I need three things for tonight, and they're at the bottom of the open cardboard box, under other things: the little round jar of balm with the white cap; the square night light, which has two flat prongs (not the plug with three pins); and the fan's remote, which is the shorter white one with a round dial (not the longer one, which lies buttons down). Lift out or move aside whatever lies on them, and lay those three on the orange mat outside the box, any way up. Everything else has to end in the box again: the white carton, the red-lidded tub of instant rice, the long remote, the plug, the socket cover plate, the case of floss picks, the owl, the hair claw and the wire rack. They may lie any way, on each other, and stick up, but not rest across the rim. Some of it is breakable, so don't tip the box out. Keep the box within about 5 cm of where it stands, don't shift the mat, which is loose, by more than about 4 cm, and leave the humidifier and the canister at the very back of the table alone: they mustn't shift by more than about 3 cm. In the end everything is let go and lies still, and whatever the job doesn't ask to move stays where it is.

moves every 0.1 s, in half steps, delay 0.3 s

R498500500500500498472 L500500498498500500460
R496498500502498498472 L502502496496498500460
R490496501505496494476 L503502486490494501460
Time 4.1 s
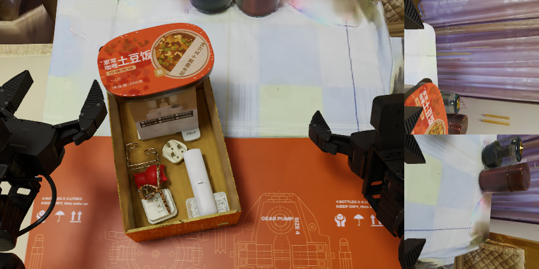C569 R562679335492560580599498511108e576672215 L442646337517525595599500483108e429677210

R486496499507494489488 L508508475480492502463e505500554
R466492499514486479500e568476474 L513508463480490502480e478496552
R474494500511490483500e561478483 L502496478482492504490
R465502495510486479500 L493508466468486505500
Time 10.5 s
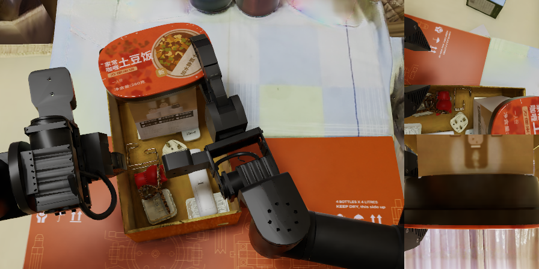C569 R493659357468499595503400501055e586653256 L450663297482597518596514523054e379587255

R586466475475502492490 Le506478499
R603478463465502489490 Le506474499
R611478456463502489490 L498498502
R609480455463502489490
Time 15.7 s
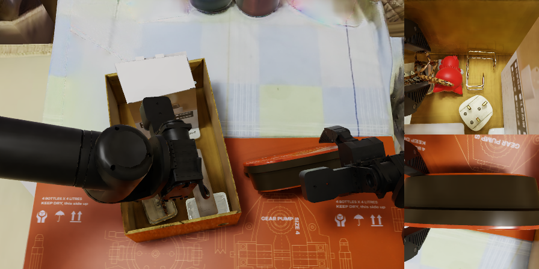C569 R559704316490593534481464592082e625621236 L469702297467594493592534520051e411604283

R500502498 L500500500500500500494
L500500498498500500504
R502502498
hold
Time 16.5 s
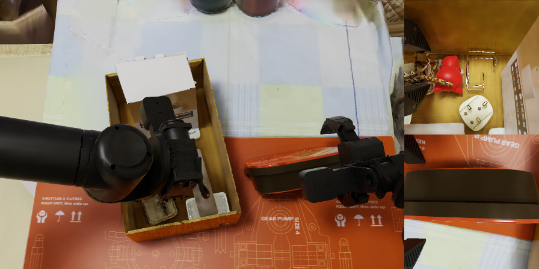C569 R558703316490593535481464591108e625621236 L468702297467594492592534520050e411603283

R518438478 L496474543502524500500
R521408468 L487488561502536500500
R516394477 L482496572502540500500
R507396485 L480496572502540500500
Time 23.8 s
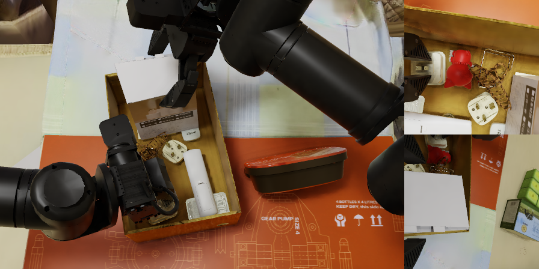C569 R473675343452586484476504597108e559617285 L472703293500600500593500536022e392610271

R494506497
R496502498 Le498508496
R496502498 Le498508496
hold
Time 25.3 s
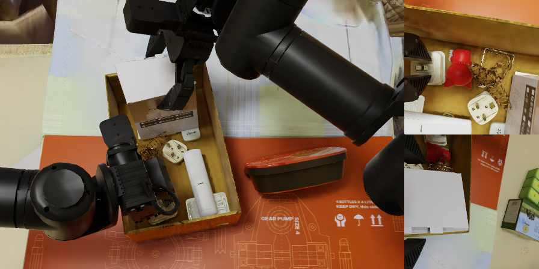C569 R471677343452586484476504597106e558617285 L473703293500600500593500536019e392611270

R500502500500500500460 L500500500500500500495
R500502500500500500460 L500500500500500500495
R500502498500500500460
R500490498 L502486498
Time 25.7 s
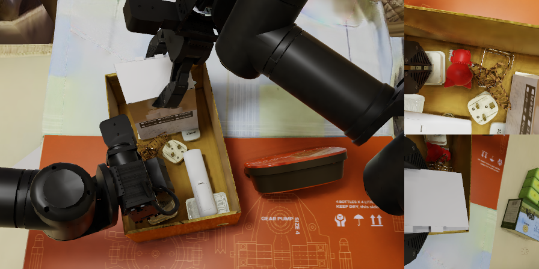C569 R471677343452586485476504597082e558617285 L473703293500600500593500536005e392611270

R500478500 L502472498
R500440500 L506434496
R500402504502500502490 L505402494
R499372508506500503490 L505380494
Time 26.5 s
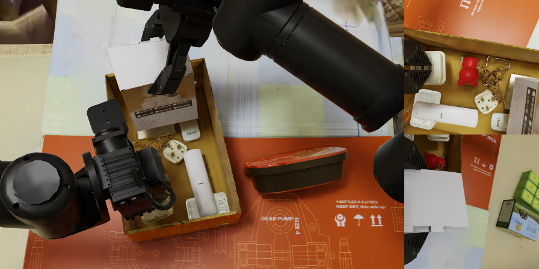C569 R472656342453587485476504597081e560608286 L472679290499600499593502536005e386604265

R570464520 L393486449502512500495
R605484527e574484492 L404526452500512500495
R619488530e581486487 L422554460500508500495
R631492535 L453592468
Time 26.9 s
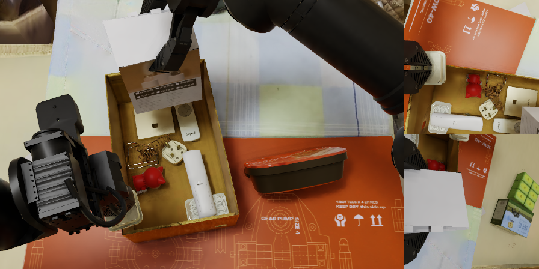C569 R476644344452587487475501597081e563601287 L458669283500600500595500530006e376602252

R629496531 L480618480
R617496528 L492612483494502501495
R605498525 L499596484494500501495
R576496518 L501570490
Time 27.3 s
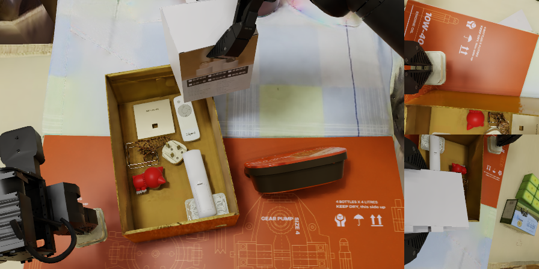C569 R500643349452587487475501597081e577600284 L444682278500600503597499526006e367606232

R553494513 L501550490
R525494506e512482495 L502532496
R510492503e508480497 L502524496
R506490503 L502512496
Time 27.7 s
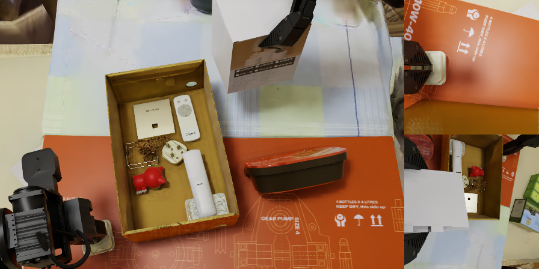C569 R518644353452587487476501597081e585600282 L444699277500600501597500526006e368610234

R504490504 L502504496
R502490502
R502490502
R500490502
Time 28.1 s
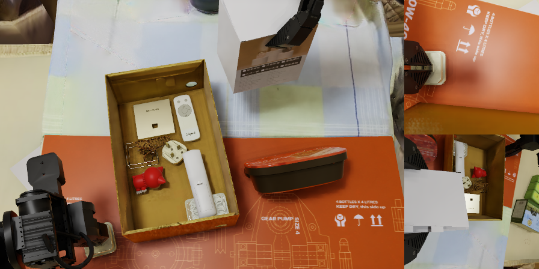C569 R520644354452587487476501597081e587598281 L443703276500600501597500526006e368611235

R502490502
R502490502
R502490502
R500490502
R500490502
R500492502
R500494502
R500494502
R500494502
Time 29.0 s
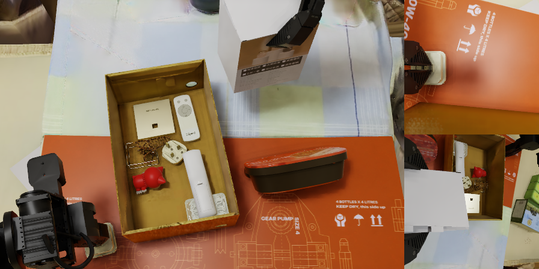C569 R520644354452587487476501597081e587598281 L444703276500600500597500526006e369611235

R500496502
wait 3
L500500500500500500540
L500498500500500500540
L500486504500500500533
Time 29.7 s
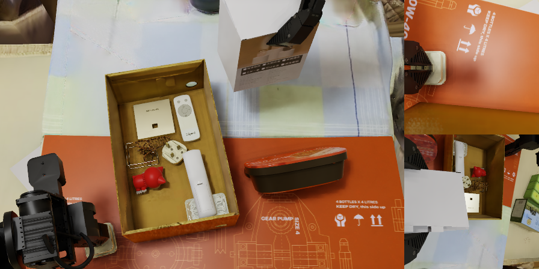C569 R520643354451586487476501597081e587598281 L444703276500600500597500526006e369611235

L499474506500500500515
L497438516
L496408520
L499386538
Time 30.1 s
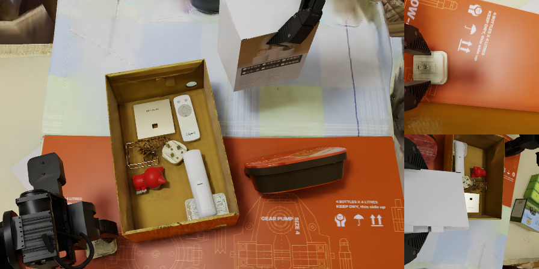C569 R520643354451586487476501597081e587598281 L444701276500600500597500525043e368610235

L504380546
L524402568
L541426585506502497500
L558460595504502496500
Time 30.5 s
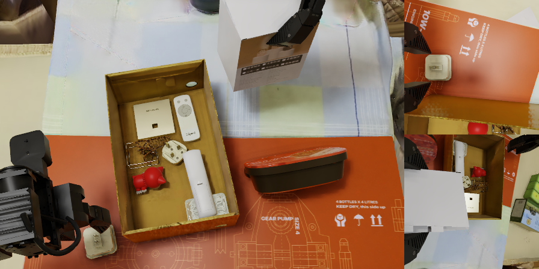C569 R520643354451586487476501597081e587598281 L444681280500600498597501526044e369606237

L567484607
L575496606502498496500
L575498606
L573502604502500496500
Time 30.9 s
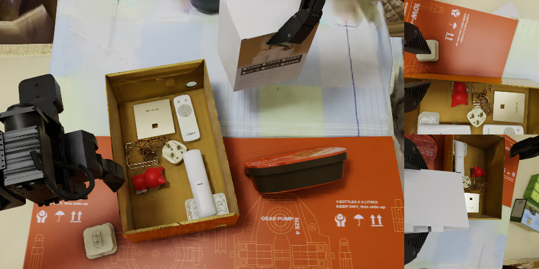C569 R520643354451586487476501597081e587598281 L454671296502600500597498524044e375602250

L575502606e581514575
L567522597500498496500e580524563
L562540589499498494500
L544574570
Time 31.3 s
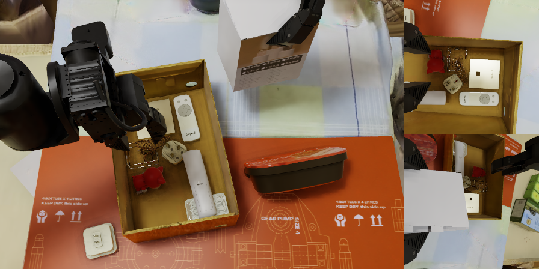C569 R520643354451586487476501597081e587598281 L470671317504600502597495523044e390601269

L533602555
L517610535
L510602525e541564509
L504574518e528556502
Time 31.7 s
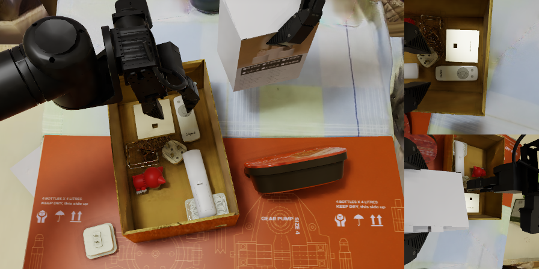C569 R520643354451586487476501597081e587598281 L483682334508600503597492523044e405607280

L507552507
L505522508
L500506502
hold
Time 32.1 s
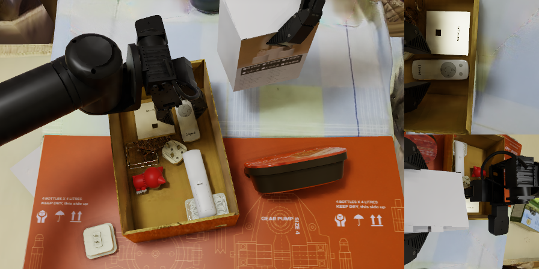C569 R520643354451586487476501597081e587598281 L486701339507600502597493523044e414617282

hold
L500514502
L502526502
L502526498
L500522498
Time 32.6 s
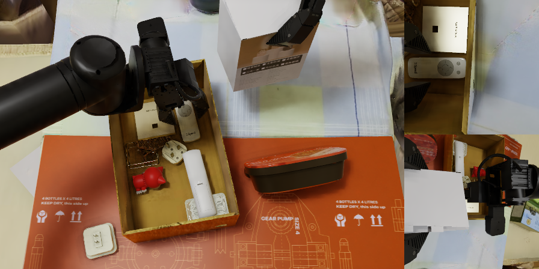C569 R520643354451586487476501597081e587598281 L486702339507600502597493524044e415618282

L500520500
L500518500
L500510500e502518496
L498510500e502518496
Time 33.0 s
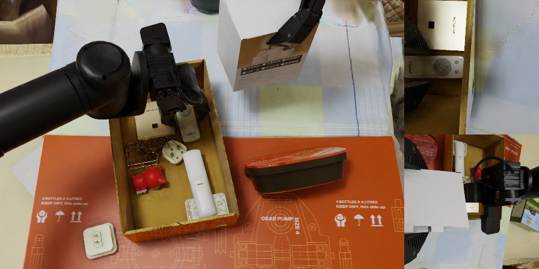C569 R520643354451586487476501597081e587598281 L487707339507600502597493524044e416621282

L502514500
L500514502
L500510500
L500506500
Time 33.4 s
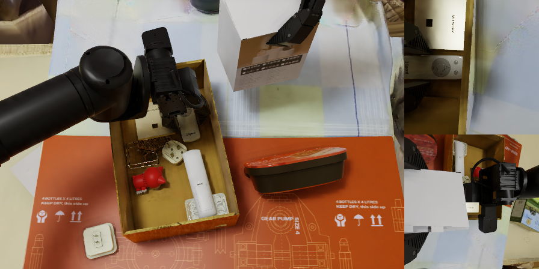C569 R520643354451586487476501597081e587598281 L486710339507600502597493524044e417623282

L500504500
hold
hold
hold
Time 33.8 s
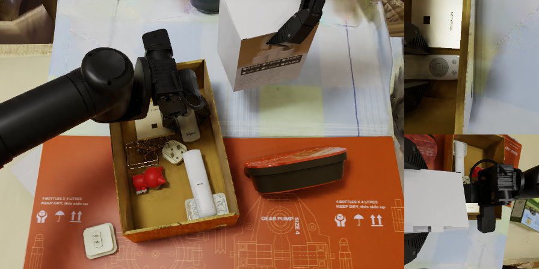C569 R520643354451586487476501597081e587598281 L487711339507600502597493524044e417623282

L500502498500500500460
L500502498500500500460
L498500500500500500462
L498500500500498500462
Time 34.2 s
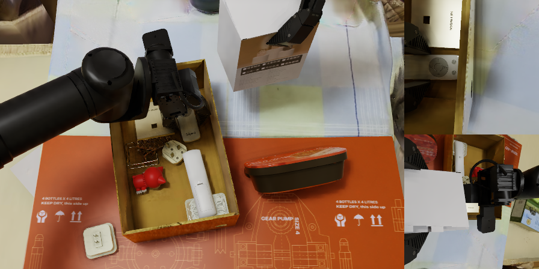C569 R520643354451586487476501597081e587598281 L487711339507600502597493524038e418624282

L498500500500498500462
hold
hold
hold
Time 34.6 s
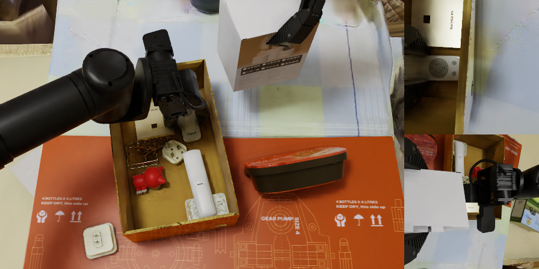C569 R520643354451586487476501597081e587598281 L487711339507600502597493524038e417624282

hold
L496488498
L496474496
L494432495
L492396495
L490370495
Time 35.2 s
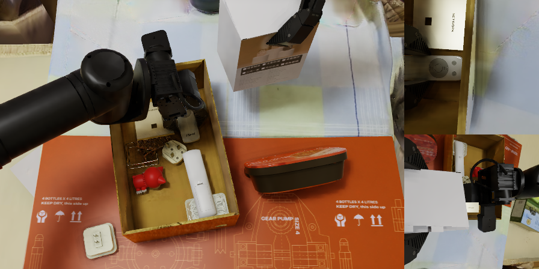C569 R520643354451586487476501597081e587598281 L486710338507600501597493525038e415622281

Re502484498 L491362491
R492500497e500482500 L473378484
R490500497 L454398476504504500490e444466475
R455500488 L420438459
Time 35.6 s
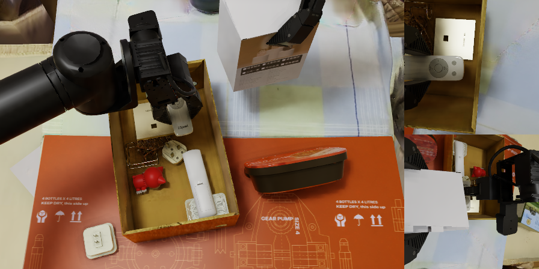C569 R520643354451586487476501597081e587598281 L483690336506600500597494525038e409616280

R424500482500500498490 L403466448502506500490
R389500471 L387488441
R375500469500498496490 L386492439500504502490
R369498465 L388500439500506502490
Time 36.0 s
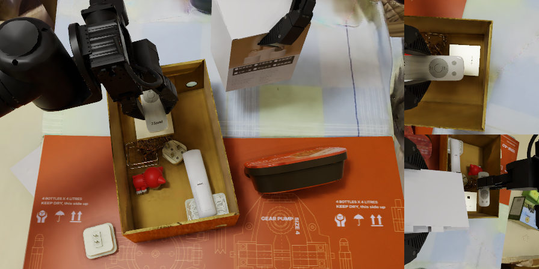C569 R512643352451586488477501597081e583595282 L467674327506600501597494523038e393610271

R369496465 L393506441
R379496470500500498490 L420538457
R385496472 L443566471500502500490
R414510479 L474604478
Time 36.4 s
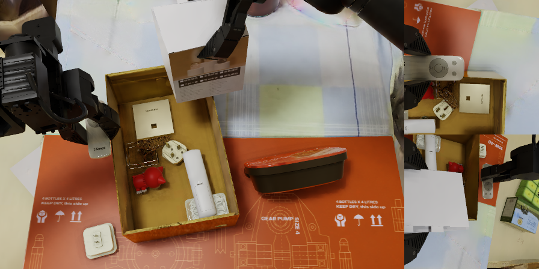C569 R490643347453587488477501597081e573594285 L446674316505600501598495520038e379609257

R438526483 L489626491
R471558494 L499618492
R488578495 L499598494
R500590496 L500570498
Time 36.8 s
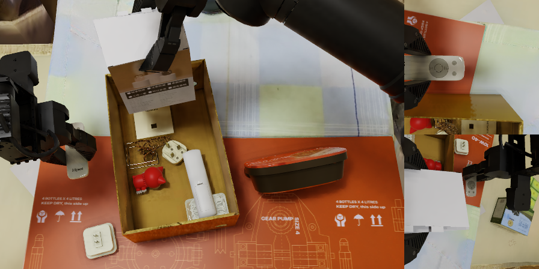C569 R470644343453587488477501597081e560594287 L436689312505600502598495519038e374611248

R501590494 L502552496
R502586496 L502532500
R502582496 L502522500
R502564496 L500512502
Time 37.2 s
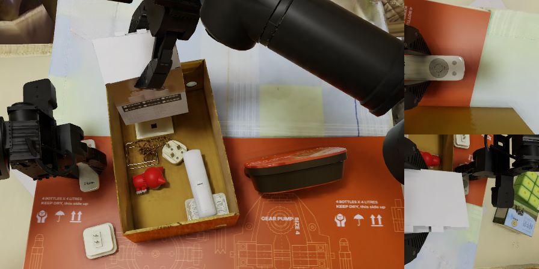C569 R467658342453587488478501597081e558601287 L436707311505600501598495519038e376616250

R502550496 L500504502
R498532496
R498526496
R496514496
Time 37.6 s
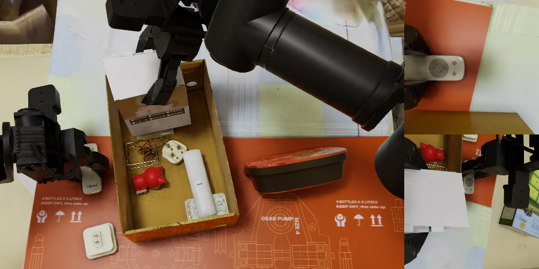C569 R467673342453587488478501597081e558608286 L436711310505600501598495519038e376617250

R498508496
R498504496
R498504496
R498504498
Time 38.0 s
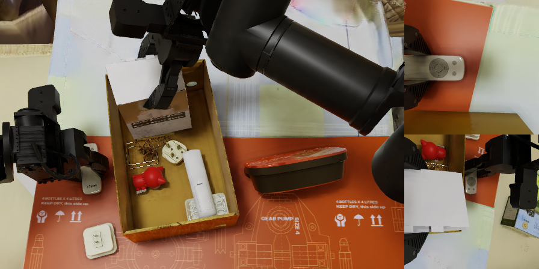C569 R468676342453587488478502598081e558610286 L436711310505600501598495519038e376618250

R498504498
R498502496
R498502496
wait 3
R500502498502500498523 L500500500500500500514
R500500500502500498523 L500498500500500500510
R506482501500500500519 L500486498500500500508
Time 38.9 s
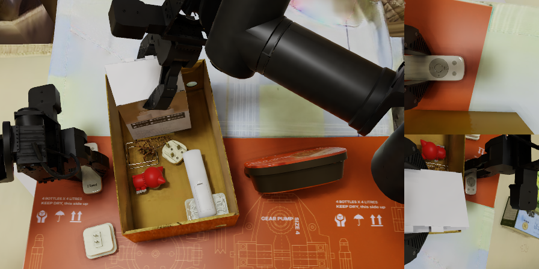C569 R467676342453587488478501597081e557610286 L436711311505600501598495519038e376617250

R516470503500500500509 L502476496
R539442507 L501440494
R555420511 L501408492
R577430505506502501500 L503382494
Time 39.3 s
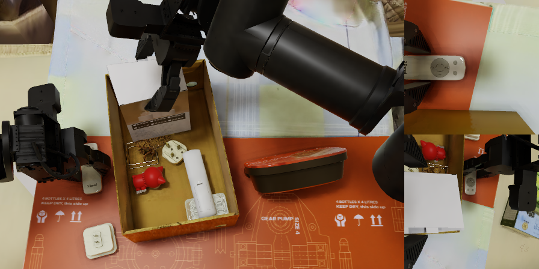C569 R467674342453588489477501597101e559609286 L436710310505600501598495519047e376617250

R594456492514504503500 L505372490
R618488476518504502500 L521382490
R627502465520504502500 L537396491
R635514458520504500500 L573432488502498500500
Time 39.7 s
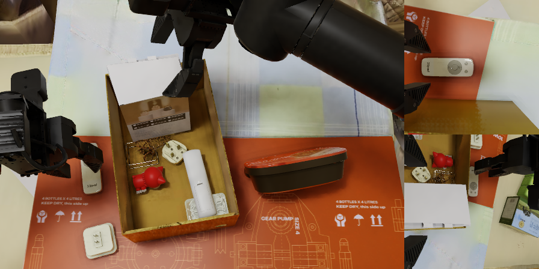C569 R479661342453588492478497597102e571603285 L436691308505600500598496519047e374612247

R633514456520504500500 L601460487502496500500
R628520451520504502500 L623484479500498500500
R626526443520504502500e616520376 L629494483502496500500
R616540430516504503500e601516367 L629504481500498498500
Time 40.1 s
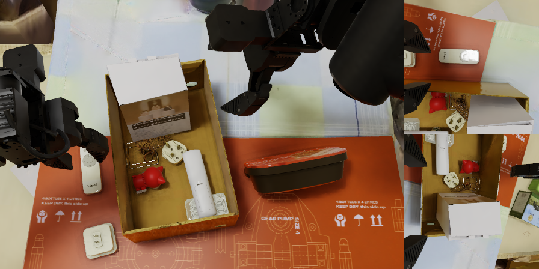C569 R507660335451587509481479596102e603605270 L450673305504600501597495522047e377608252

R608550422514502503500 L625510479498498498500
R599560413512502499500 L601534485498496500500
R594568408510504499500 L583554489
R580564409506504501500 L556578493e551520534
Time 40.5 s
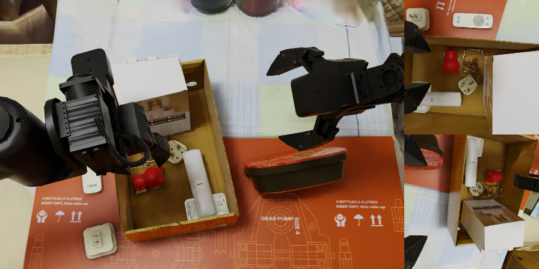C569 R530665323449583523483464592102e623606245 L476672303505600502596494526047e389611267

R577562417504504500500 L540590499e540520523
R557546439504502500500 L518572502
R542536454 L512552497
R520520474 L506526499
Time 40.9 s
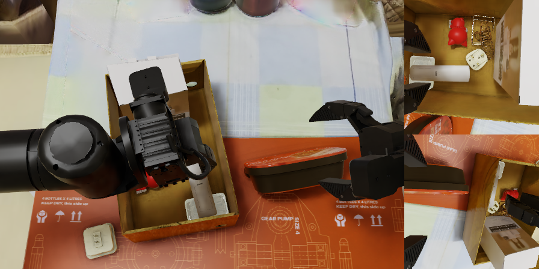C569 R546675307448580531484455588102e632601222 L490686303506600502596494526047e400615276

R509512489 L502510496
R504506496
R504506496
R504506498
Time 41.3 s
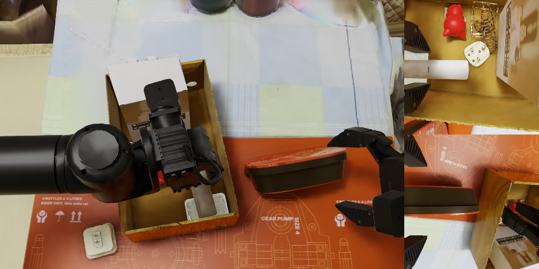C569 R551679302449580532485455588102e633597213 L492692303505600502596495526047e403618277

R504504498
R504504498
R504504498
R504504498
R504504498
R504504498
R504504498
R504504498
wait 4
R491514507500500502474 L501516508
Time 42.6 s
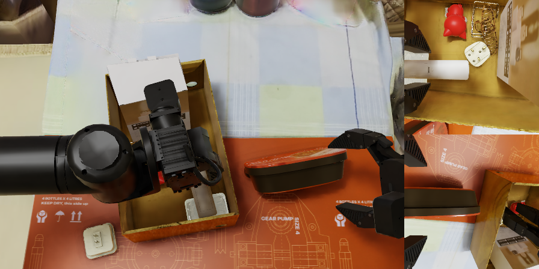C569 R551680301449580532485455588102e633598214 L492692303505600501596495526047e404618277

R481530514498498504474 L501532514500502500500
R467546517497496506479 L499552514
R466548519499498506491 L499558510
R467544515498498504500 L498554504
R481524508 L498530502
